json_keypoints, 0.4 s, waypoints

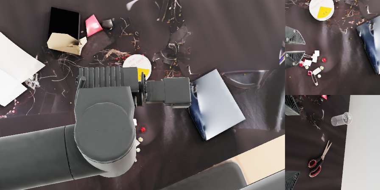R 369 -318 216, 76 25 -59, 30 -95 -2, 108. L 305 55 58, 0 0 -100, -97 26 0, 17. Camera 162 52 850, 20 -6 -98, -30 -95 0
{"right": {"points": [277.0, -348.9, 287.0, 349.2, -257.3, 216.9, 387.8, -379.3, 214.3]}, "left": {"points": [304.3, 55.4, 178.1, 287.2, 59.9, 58.0, 322.5, 50.6, 58.1]}}

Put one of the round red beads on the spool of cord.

{"left": {"points": [258.1, 5.3, 152.1, 240.6, 9.9, 32.1, 275.4, 0.5, 32.1]}}
